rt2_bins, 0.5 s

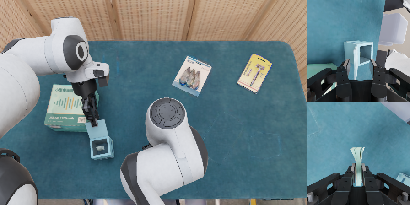R 378 -12 143, 0 0 -100, -62 78 0, 11. L 445 222 149, -62 -18 -76, -73 -20 65, 39. Camera 243 8 859, 37 2 -93, 8 -100 1

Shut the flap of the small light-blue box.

0 128 128 128 128 128 128 255 126 128 126 129 128 128 137
